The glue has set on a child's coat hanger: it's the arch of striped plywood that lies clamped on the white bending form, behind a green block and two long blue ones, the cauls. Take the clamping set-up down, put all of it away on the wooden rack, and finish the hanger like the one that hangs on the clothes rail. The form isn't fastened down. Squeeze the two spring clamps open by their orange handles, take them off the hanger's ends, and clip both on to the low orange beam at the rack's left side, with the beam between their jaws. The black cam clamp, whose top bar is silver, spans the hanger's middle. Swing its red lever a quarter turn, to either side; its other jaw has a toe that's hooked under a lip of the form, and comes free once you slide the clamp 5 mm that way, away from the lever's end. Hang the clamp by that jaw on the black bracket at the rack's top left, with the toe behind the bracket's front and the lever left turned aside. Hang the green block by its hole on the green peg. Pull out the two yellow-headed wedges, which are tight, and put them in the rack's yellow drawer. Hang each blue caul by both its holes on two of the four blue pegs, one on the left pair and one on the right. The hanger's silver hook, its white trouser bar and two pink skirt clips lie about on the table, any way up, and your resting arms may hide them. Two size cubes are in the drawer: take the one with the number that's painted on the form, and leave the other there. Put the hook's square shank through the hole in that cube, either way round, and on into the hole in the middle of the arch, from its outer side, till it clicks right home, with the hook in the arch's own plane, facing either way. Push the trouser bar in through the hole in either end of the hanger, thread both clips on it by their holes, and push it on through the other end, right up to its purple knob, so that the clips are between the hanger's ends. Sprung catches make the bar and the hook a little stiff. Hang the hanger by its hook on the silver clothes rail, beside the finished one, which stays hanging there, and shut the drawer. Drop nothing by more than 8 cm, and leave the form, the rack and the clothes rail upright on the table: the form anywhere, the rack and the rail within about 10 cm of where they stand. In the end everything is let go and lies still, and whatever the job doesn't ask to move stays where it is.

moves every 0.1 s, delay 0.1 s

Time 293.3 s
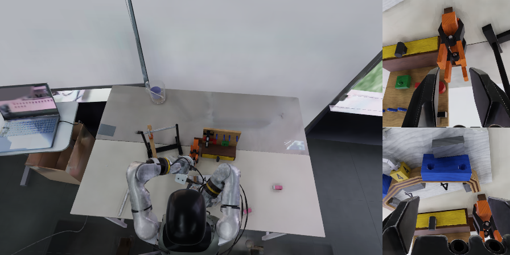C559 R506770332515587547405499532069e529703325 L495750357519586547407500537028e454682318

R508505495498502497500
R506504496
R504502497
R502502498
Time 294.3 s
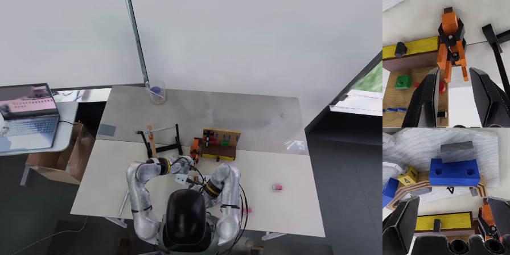C559 R508772330518587546406502534069e528705325 L495750357519586547407500537028e454682318

R498512500501502502500
R499510503
R499510502
R499511501
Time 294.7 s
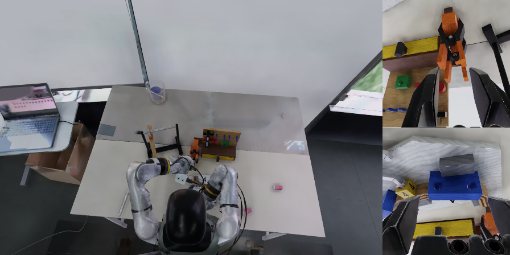C559 R507777330518587545406501535069e527709325 L495750357519586547407500537028e454682318

R499506502
R499505502
R499506501
R499508500
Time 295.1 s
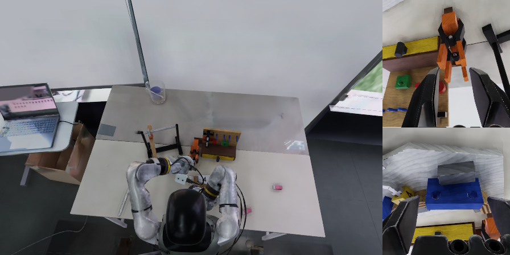C559 R507779330518587546407501535069e526711325 L495750357519586547407500537028e454682318

R500508501
R500506502
R500503501
hold
